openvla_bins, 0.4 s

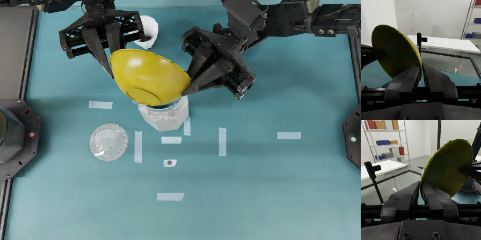R 8 -53 560, -73 65 -21, -68 -68 27, 3. L -121 -88 572, 29 90 -33, -96 28 -9, 2. Camera 779, -4 -28 -96

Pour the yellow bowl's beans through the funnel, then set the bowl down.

129 122 129 108 123 130 0 129 121 130 109 122 130 0
